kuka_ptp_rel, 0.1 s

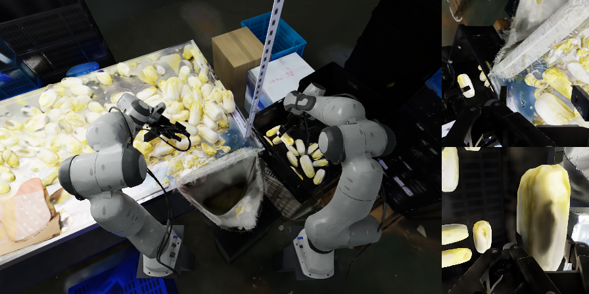R joints 1 27 1 -111 23 124 -45, 567 -271 77, -20 33 -92, -50 77 39, 46. L joints -40 0 48 -132 -45 106 44, 454 258 226, -15 -70 -70, 14 68 -72, 75. Camera -174 44 1228, 50 3 -87, 1 -100 -3

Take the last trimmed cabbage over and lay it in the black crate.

R: PTP_REL {A1 -0.11, A2 0.36, A3 -0.09, A4 0.48, A5 -0.02, A6 -0.20, A7 -0.09}
R: GRIP(5.9)
L: GRIP(73.9)
